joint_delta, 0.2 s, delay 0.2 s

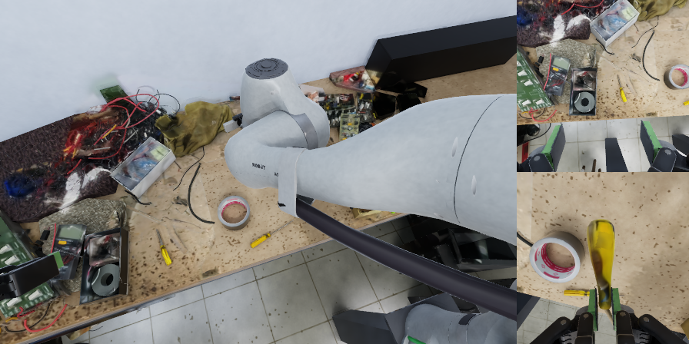R joints 60 19 -31 -115 18 127 1, 497 -17 154, -7 4 -100, 31 -95 -6, 18. L joints 5 -62 7 -160 1 126 10, 353 388 389, 47 -1 -88, 0 -100 1, 88. Camera 214 77 775, 43 -13 -89, -30 -96 0

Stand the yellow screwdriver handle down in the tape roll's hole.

R506594526640634304833482
